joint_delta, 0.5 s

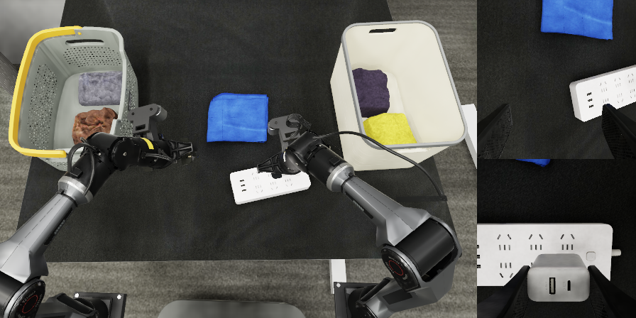R joints 35 98 -71 -10 54 26, 330 -153 117, 22 3 -98, 19 -98 1, 47. L joints -23 92 -72 -16 48 -21, 338 104 198, 29 -39 -87, -2 -92 40, 73. Camera 36 -21 958, 35 -2 -94, -4 -100 0

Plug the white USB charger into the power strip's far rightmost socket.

R478501530500442485456 L500501500500500500499
